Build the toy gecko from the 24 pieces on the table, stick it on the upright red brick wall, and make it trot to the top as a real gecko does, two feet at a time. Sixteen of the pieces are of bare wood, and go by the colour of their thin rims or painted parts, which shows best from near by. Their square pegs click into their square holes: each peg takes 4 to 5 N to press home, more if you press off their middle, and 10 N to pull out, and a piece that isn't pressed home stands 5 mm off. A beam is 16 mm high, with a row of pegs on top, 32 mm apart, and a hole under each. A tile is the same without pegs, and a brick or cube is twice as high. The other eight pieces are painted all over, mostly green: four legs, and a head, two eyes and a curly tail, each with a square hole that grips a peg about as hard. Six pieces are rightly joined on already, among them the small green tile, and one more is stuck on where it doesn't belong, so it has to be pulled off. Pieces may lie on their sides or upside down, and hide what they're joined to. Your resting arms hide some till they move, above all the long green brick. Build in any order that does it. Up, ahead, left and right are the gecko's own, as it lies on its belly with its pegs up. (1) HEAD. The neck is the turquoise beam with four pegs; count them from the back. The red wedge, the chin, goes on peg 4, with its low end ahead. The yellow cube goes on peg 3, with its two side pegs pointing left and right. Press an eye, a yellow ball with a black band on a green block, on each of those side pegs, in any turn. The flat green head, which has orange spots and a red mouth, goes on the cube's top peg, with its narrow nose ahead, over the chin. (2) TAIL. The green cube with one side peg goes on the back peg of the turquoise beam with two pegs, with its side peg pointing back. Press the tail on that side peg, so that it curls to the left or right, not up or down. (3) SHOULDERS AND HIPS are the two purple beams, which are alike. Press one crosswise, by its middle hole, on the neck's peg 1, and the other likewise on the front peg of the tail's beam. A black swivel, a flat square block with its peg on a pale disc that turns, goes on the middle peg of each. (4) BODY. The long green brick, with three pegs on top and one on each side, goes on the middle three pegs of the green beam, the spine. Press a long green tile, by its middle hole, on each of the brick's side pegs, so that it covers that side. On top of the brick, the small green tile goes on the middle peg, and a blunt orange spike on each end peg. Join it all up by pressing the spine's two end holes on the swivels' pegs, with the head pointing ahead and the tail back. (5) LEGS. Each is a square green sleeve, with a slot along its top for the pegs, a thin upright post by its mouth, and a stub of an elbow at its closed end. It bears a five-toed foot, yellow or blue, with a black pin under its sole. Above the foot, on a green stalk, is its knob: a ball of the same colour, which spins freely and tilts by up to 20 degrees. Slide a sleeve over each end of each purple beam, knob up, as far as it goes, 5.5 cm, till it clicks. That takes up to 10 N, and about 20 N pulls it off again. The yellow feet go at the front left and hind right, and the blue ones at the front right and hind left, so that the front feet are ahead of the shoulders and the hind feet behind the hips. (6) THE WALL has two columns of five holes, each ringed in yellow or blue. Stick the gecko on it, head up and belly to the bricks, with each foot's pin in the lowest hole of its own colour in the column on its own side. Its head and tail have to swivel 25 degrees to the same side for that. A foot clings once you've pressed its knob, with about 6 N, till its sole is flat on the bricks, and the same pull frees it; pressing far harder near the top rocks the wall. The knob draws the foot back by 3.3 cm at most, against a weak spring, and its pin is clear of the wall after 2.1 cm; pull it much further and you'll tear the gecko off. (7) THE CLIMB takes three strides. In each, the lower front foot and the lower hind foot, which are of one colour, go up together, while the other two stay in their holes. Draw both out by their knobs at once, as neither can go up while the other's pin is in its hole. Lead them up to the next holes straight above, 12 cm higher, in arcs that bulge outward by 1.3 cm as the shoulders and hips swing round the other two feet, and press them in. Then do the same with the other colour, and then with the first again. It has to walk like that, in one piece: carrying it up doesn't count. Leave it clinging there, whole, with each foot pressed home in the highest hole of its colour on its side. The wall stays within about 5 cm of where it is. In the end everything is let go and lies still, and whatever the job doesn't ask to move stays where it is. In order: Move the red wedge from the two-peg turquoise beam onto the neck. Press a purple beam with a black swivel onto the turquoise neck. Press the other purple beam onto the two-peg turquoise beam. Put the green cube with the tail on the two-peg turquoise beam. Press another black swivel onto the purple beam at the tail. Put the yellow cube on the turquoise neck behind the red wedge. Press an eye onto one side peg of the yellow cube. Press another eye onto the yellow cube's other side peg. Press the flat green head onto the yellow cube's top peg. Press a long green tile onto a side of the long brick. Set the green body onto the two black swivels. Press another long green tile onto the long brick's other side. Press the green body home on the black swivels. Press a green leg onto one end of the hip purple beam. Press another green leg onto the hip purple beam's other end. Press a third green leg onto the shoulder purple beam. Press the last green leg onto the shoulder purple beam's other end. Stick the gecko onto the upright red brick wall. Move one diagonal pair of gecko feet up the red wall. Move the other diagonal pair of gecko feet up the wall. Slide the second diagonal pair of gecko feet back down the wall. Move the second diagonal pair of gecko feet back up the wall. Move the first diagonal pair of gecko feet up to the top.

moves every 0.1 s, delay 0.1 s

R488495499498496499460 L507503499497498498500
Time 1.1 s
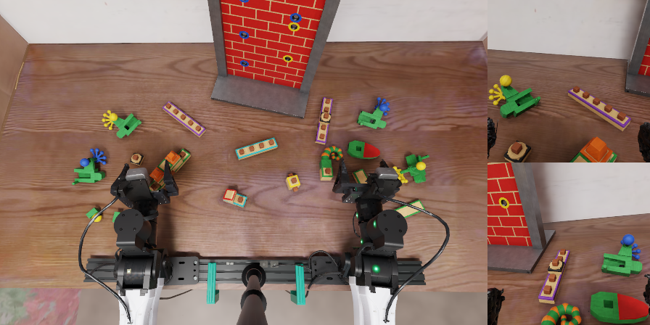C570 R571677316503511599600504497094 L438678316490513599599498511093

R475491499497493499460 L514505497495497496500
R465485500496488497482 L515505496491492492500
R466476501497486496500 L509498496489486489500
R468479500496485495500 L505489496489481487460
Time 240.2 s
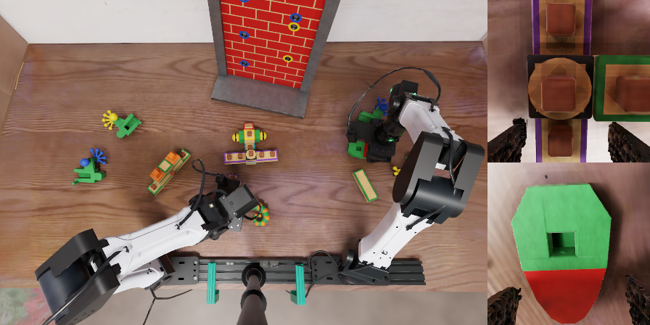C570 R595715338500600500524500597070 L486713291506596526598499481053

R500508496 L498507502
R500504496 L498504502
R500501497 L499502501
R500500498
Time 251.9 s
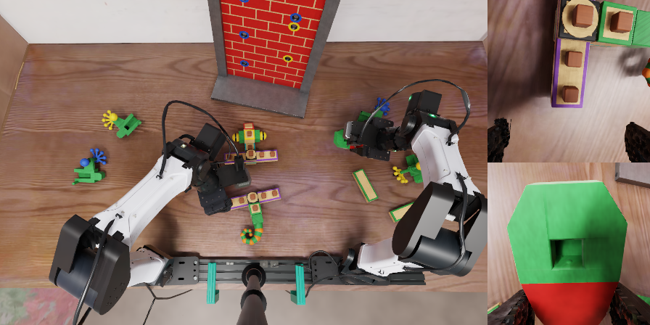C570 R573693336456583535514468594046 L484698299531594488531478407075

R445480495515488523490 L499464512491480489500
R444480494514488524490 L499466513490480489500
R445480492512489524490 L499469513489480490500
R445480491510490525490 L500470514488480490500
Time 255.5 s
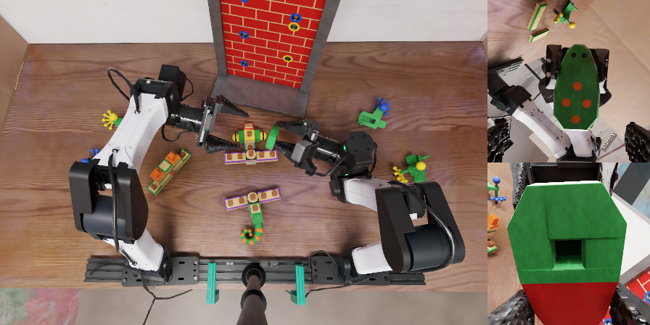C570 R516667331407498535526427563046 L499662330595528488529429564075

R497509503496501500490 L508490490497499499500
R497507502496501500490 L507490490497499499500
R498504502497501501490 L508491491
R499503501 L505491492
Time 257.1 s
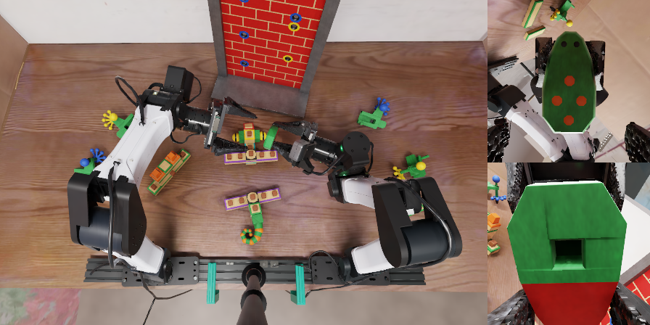C570 R515669332407498536527429566046 L503660328596527489527430566075

L500499498
hold
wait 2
L507501497
L514502495500501500500
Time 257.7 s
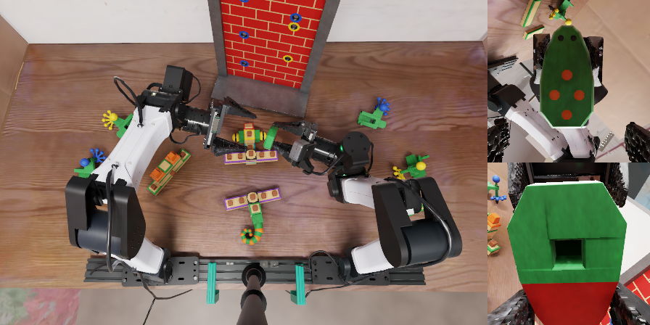C570 R515669332407498536527429566046 L503660327596527489527429565075

L520502494
L519503495497500502500
L512504497495498503500
L509506500495497503500
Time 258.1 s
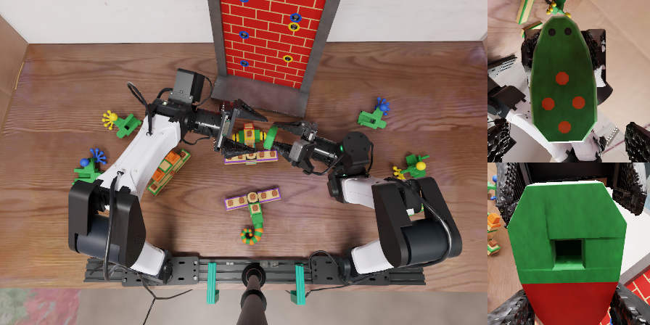C570 R515669332407498536527429566046 L510660325596525486528427562075

L508505501496497503500
L508505501497498503500
L508505501498498502500
L507505502499498502500
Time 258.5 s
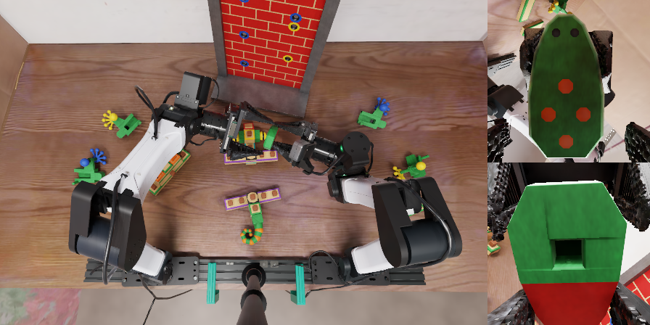C570 R515669332407498536527429566046 L513661325596525486528429564075

L507505501498497502500
L507504502499497502500
L504503502498497502500
L502503502499498503500
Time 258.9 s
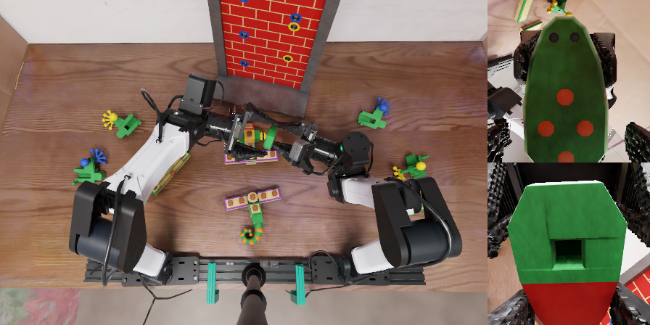C570 R515669332407498536527429566046 L515662324596525486528429565075

L500502503500498502500
L500501503
L500501504
L500501504
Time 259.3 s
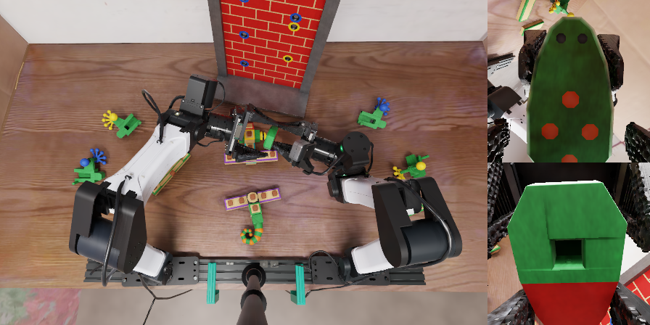C570 R515669332407498536527429566046 L515663324596526486528430566075

L500501504
L500501504
L500501504
L500500503
L500500502
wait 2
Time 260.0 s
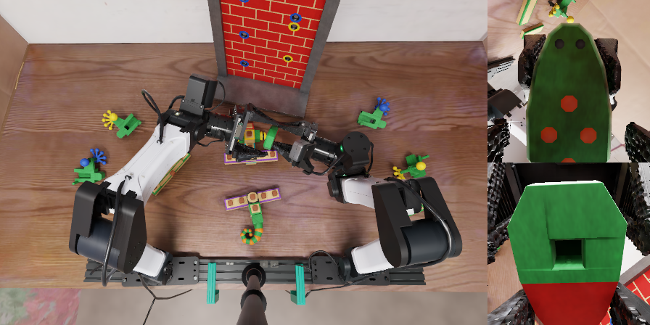C570 R515669332407498536527429566046 L515663325596527487528430566075

hold
L500499501500500500464
L500499501500500500464
L500499501500500500483
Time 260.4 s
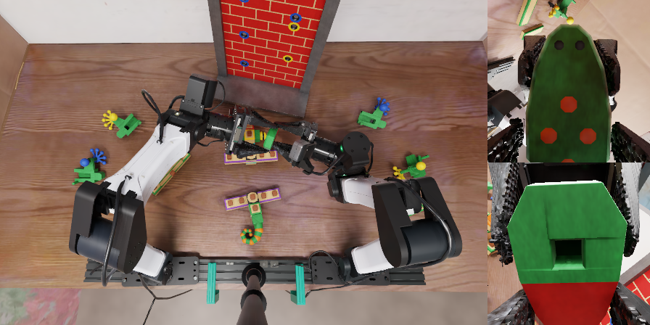C570 R515669332407498536527430566046 L515663325596527488528430566049

L500499501500500500491
L500499501500500500491
L500499501500500500491
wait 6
R501500501501500499526
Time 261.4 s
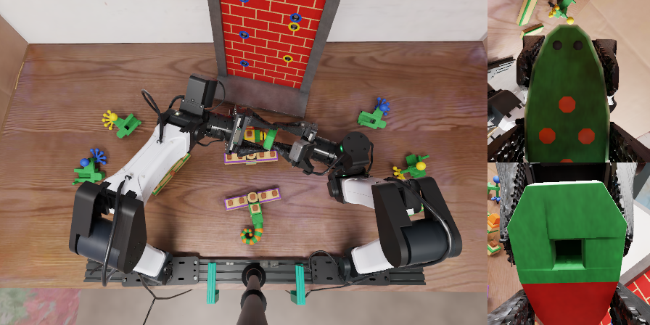C570 R515669332407498536527430566046 L515663325596527488528430566049

R501500501501500499526
R500500501501500499516
R500499501
hold
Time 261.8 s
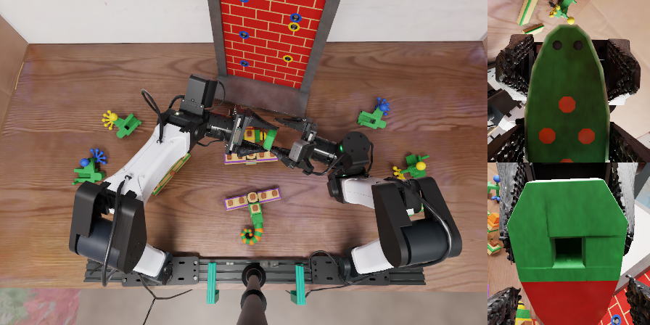C570 R515670332407499536527430566071 L515663325595527488528431566049

hold
R501498501
R501498501
R508498497
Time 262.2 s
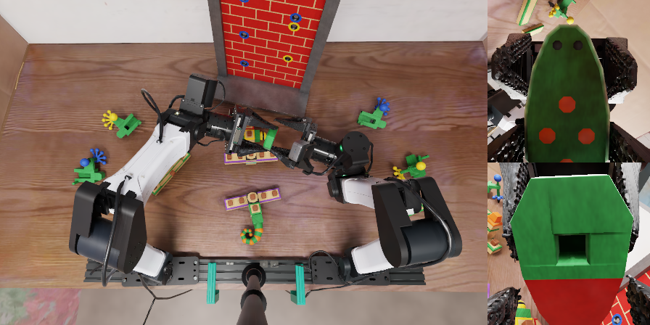C570 R515670332407499536526430566071 L515663325595527488528430566049

R516498494
R521498490
R524496488
R524495485
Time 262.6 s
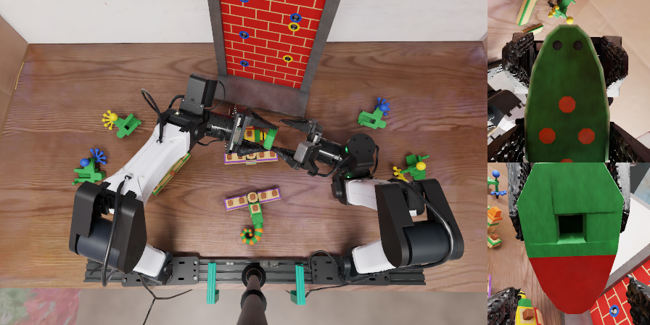C570 R521671331408499539528429565071 L515663325596527488528430566049

R523496484
R523500485497499500500 L498506503503501504490
R523505486494500499500 L496512507505501508490
R521506488492502498483 L495517511511503514490
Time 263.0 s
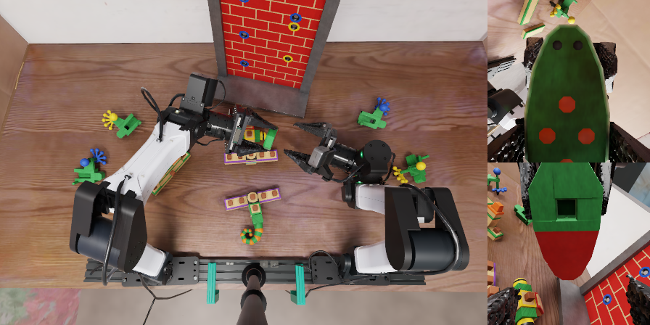C570 R528671329408500540529430566071 L515663325595529487530431566049

R518504489493504496483 L494521513516504518490
R517501490495505495491 L493521515520505520490
R517499492498506494500 L491521515522505521490
R518500494498507493500 L491523514520505522490
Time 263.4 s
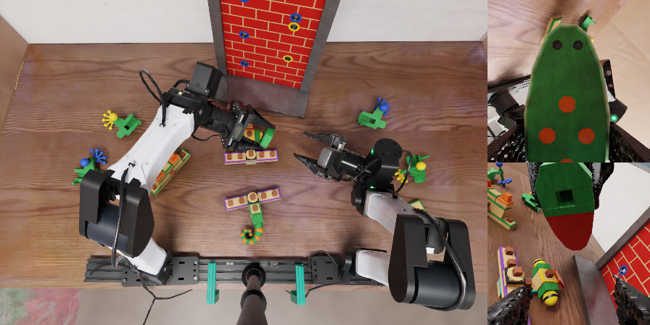C570 R534675326411510545532443576055 L513667328588546487544432559049

R519499496498508493500 L491524512519506524490
R522496500499509491500 L491525512517506525490
R524493503499509491500 L490525512517505525490
R526491504499510489500 L489525512516504525490
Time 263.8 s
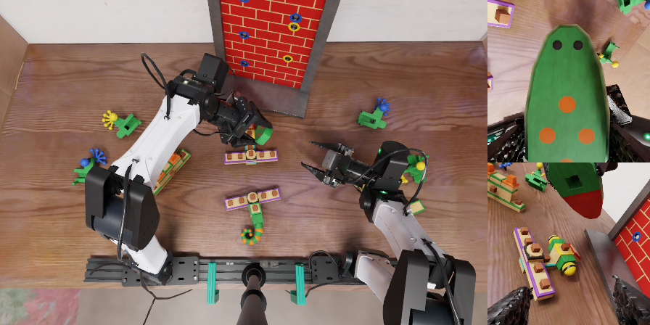C570 R539680322416523549536456582054 L511671332575566493562434543049

R528492504498511488500 L488525511515504526490
R529493503497512487500 L488524512515504526490
R531494504495513487500 L487524512515504527490
R532495504494513487500 L486524512514503527490
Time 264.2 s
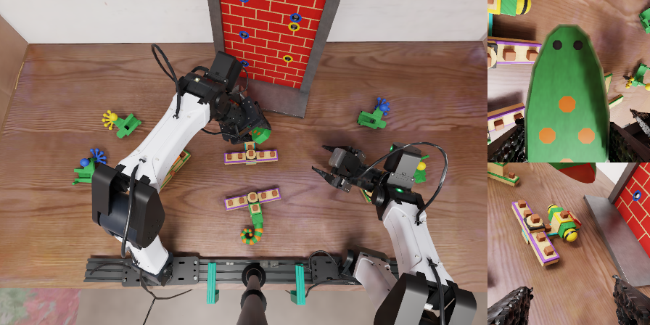C570 R548683320427541555545468583054 L510677335556583502579446528049

R533496504492513488500 L485524512514503527490
R532496503491513488500 L484524513514503527490
R532497503490513488500 L484524513514503527490
R532498503490514488500 L484524514515503527490
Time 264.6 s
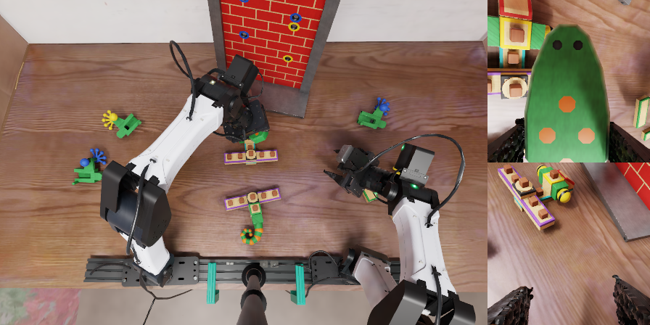C570 R556685318440558555553478582054 L507682338536593512591462517049

R533499502488514488500 L485523515516503527490
R532501501486515489500 L484524514516502528490
R533501502486516490500 L482527513515502529490
R532502501485517490500 L482533513512501526490
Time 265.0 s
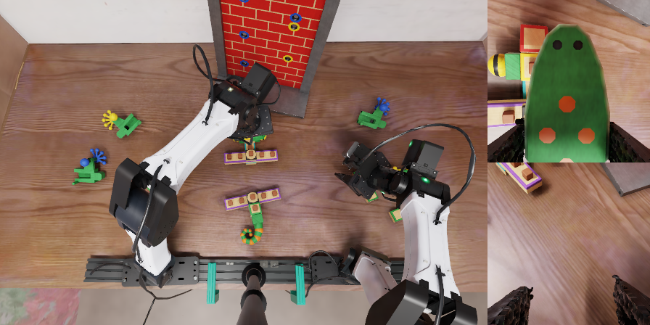C570 R565688316455574550561485578054 L507686343517595527598480508049

R532503500484518491500 L480539512509500523490
R531503500484518491500 L480540509504499518490
R531503500484518491500 L482538505501499513490
R529503500484518491500 L485528500499499510490
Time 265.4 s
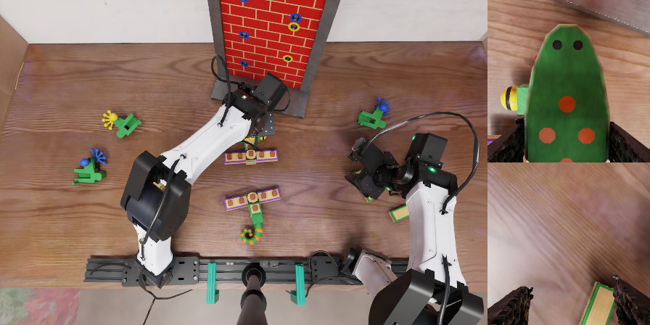C570 R573692314469587539572494569054 L506695348505593536600492505049

R528503500484518491500 L486520497498499508490
R527504500484518490500 L487515495498499507490
R525504501484518490500 L487514495499499507490
R522505501484518490500 L487514495499499507490
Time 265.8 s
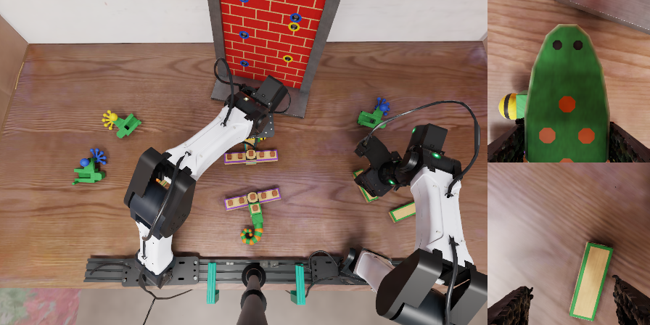C570 R580695312482595526581499559054 L506696348504593536600494505049

R521506501484518490500 L487514495498499507490
R519507501484518490500 L487513495498499506490
R517507502485518490500 L488513495498499506490
R512503504490514493500 L489513494498499506490
